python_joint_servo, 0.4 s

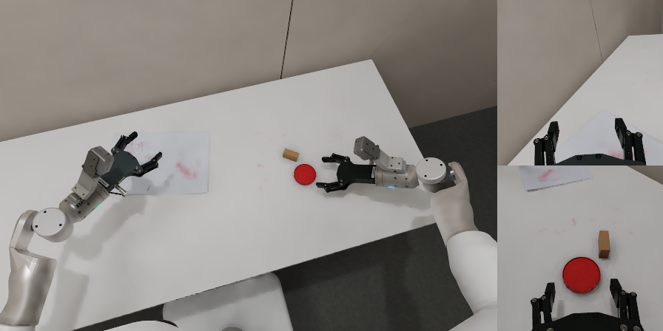R joints 9 61 -24 -60 41 -16 66, 409 -389 58, 45 73 -51, 85 -52 1, 72. L joints -16 34 27 -94 -22 7 -25, 543 51 169, 64 -75 -17, -76 -61 -21, 72. Camera 148 -105 827, 39 -10 -91, -25 -97 0
right.servo_j([0.164, 1.058, -0.423, -1.053, 0.712, -0.276, 1.154])
right.gripper.move(0.072)
left.servo_j([-0.279, 0.594, 0.475, -1.635, -0.388, 0.114, -0.439])
left.gripper.move(0.072)

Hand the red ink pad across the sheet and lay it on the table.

right.servo_j([0.215, 0.983, -0.459, -0.998, 0.657, -0.290, 1.135])
